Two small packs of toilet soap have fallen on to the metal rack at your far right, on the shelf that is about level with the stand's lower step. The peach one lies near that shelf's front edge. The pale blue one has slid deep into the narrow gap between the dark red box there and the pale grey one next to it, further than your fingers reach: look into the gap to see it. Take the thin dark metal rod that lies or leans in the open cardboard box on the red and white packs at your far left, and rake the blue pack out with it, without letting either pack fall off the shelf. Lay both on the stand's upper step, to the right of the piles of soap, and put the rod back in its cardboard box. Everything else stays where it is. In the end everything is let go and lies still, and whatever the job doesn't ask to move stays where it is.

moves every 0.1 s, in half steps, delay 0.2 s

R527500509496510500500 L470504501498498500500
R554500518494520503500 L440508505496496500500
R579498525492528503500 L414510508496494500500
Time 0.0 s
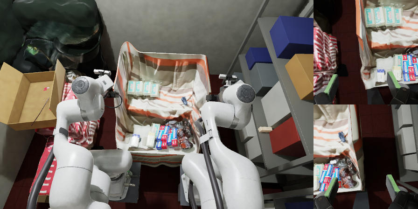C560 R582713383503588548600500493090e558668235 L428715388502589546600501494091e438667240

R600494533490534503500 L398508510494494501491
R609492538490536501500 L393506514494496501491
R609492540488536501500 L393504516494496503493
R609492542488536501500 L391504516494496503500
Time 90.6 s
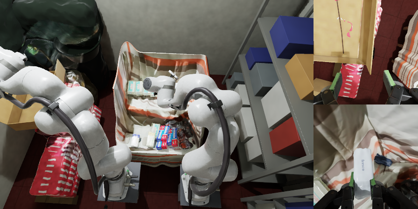C560 R525773442548575546569501427029e555655338 L309721408496599514596500528080e412653331

R466582536503494494490
R470584536503494494490
R478574533503496494490
R485570530501498494490
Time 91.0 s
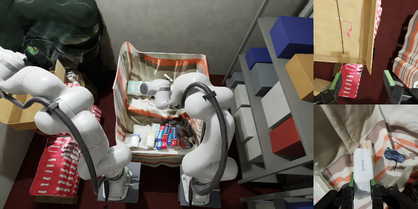C560 R519786446548574548571500430029e553663348 L310721408496599514596500528080e412653331

R493562527
R497554525
R498536520
R500530518
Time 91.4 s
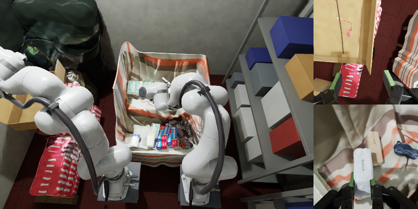C560 R517798448548573548571499430029e552671356 L310721408496599514596500528080e412653331

R500522516
R500518514
R501516512
R501514512
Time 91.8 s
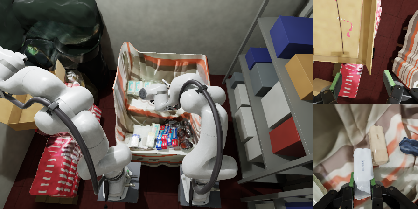C560 R517802449548573548571499430029e551674359 L310721408496599514596500528080e412653331

R501514512
R501512512
R501512510e487510506
R501506508e488506501
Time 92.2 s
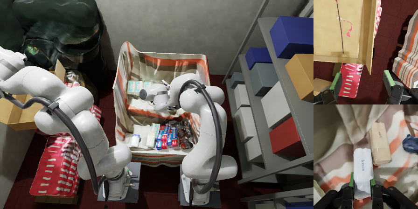C560 R518806450548573548571499430029e550676360 L310721408496599514596500528080e412653331

R501506506
R498506502
R500506502
R500506502
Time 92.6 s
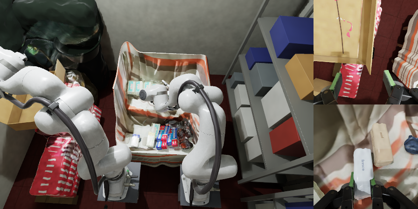C560 R518806451549572549571499430029e549677361 L310721408496599514596500528080e412653331

R500506500
R500506500
R500506500
R500506500
R500506500500498500519
R500506500500498500519
R500506500500498500519
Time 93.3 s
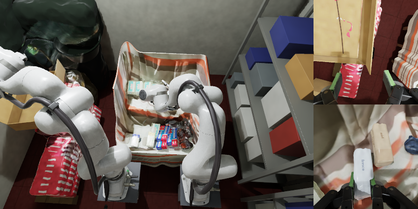C560 R518806451549572549571499430029e549677361 L310721408496599514596500528080e412653331

R498504500500498502511
R496496502
R496492502
R496492502
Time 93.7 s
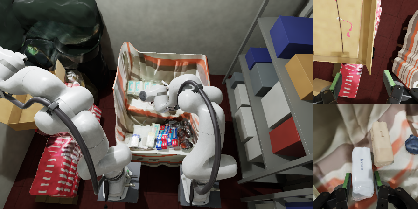C560 R518807451549572549572499430048e549678361 L310721408496599514596500528080e412653331

R498494500
R500494498
R502494498
R502494498
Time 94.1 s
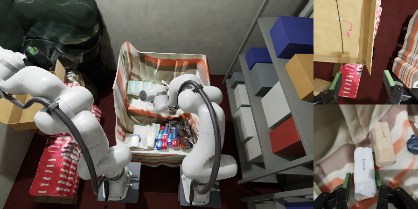C560 R517807452548572550572499431048e549678361 L310721408496599514596500528080e412653331

R502496498
R490456481
R476418467
R468382453498500498507
R469360443498502496507
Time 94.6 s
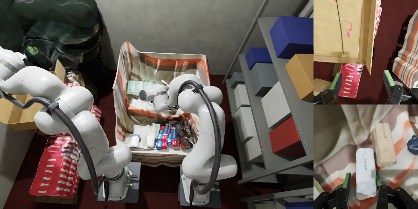C560 R516804452547572551573501431048e549675359 L310721408496599514596500528080e412653331

R481348442495502494517
R494348444495504493512
R502350445493504493522
R504354447493502491513
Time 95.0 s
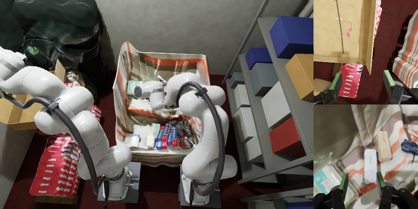C560 R507780447546572553573504431068e549663348 L310721408496599514596500528080e412653331

R511400456491502491511
R516444464491502493500
R519484470491504493500
R519504476489504493500
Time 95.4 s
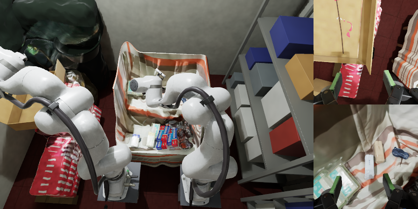C560 R506764444546571554573504432080e549656340 L310721408496599514596500528080e412653331

R516510478489504495500
R514506480489504495500
R508504485494502497500
R505500491
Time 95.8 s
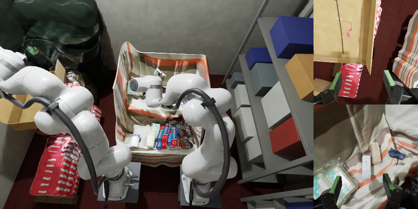C560 R508764442547571551572502431080e550655338 L310721408496599514596500528080e412653331

R502500496
hold
hold
hold
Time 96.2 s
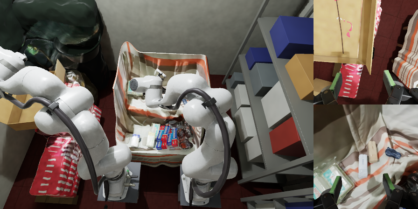C560 R508765441548572550572500431080e550655338 L310721408496599514596500528080e412653331

hold
hold
hold
hold
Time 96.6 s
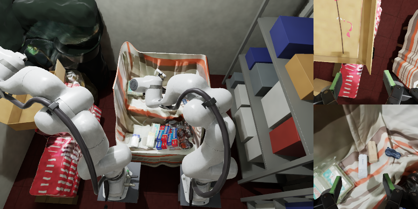C560 R508765441548572550572500431080e550655338 L310721408496599514596500528080e412653331

hold
hold
hold
hold
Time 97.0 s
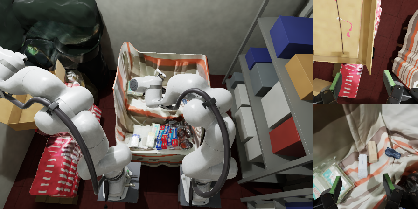C560 R508765441548572550572500431080e550655338 L310721408496599514596500528080e412653331

hold
hold
hold
hold
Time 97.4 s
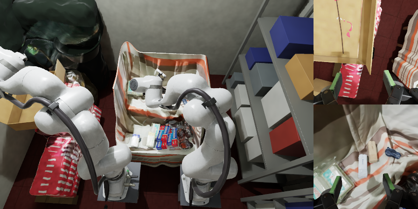C560 R508765441548572550572500431080e550655338 L310721408496599514596500528080e412653331

done
